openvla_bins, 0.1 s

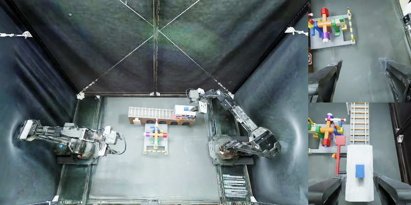R 222 24 1067, -58 33 74, 3 -90 43, 44. L -189 235 943, 66 40 64, -12 89 -44, 60. Camera 1228, 0 -44 -90

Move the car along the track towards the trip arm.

126 129 130 128 128 128 179 128 128 128 128 128 128 247
